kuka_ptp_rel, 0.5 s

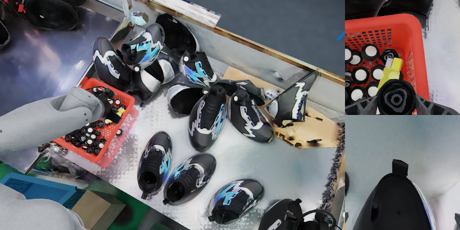R joints 40 -71 -124 -126 144 -36 13, 311 -370 127, 47 3 -88, 15 -99 4, 82. L joints 10 4 13 -122 -108 44 35, 341 363 137, 35 6 -93, -9 -99 -9, 28. Camera 152 15 992, 31 16 -94, 45 -89 0

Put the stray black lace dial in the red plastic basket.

R: GRIP(82.5)
L: PTP_REL {A1 -5.53, A2 17.71, A3 6.33, A4 -6.49, A5 4.76, A6 2.01, A7 -6.71}
L: GRIP(0.0)
